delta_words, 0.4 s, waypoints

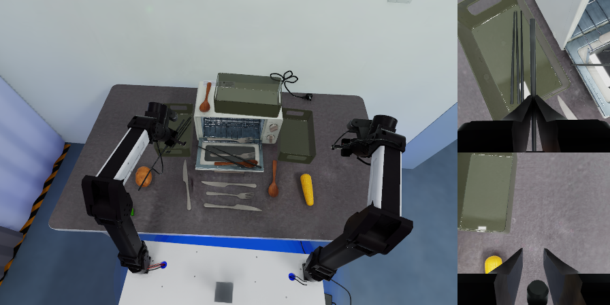R 447 731 463, 2 87 48, 100 0 -6, 24. L -214 790 547, 11 88 45, 89 11 -44, 5. Camera 939, 2 85 52, 100 -2 0

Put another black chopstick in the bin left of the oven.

R right 0 tipaway 0 open 1 L left 10 down 12 away 107 tipnear 2 tipright 1 close 5
